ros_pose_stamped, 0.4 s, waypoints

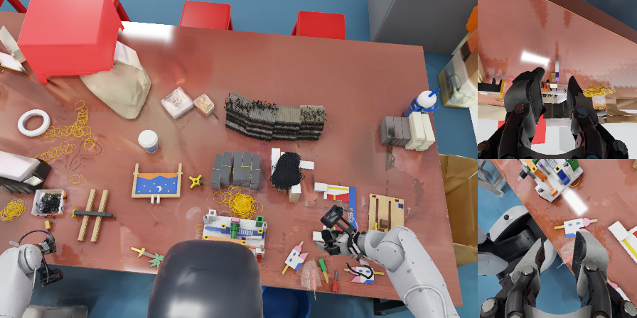R 356 -297 252, 19 65 -74, 72 -60 -34, 33. L 312 647 53, 40 20 -89, -44 90 0, 24. Camera 58 -50 1396, 44 2 -90, 8 -100 1
right_pose: {position: {x: 0.3558, y: -0.2970, z: 0.2518}, orientation: {x: -0.865, y: -0.344, z: -0.226, w: 0.286}}
right_gripper: {position: 0.0332}
left_pose: {position: {x: 0.3120, y: 0.6468, z: 0.0533}, orientation: {x: -0.221, y: 0.948, z: 0.054, w: 0.224}}
left_gripper: {position: 0.0245}

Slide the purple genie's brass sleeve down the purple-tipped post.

right_pose: {position: {x: 0.3558, y: -0.2970, z: 0.2518}, orientation: {x: -0.866, y: -0.344, z: -0.226, w: 0.285}}
right_gripper: {position: 0.0359}
left_pose: {position: {x: 0.3295, y: 0.6578, z: 0.0135}, orientation: {x: -0.216, y: 0.949, z: 0.051, w: 0.224}}
left_gripper: {position: 0.0236}
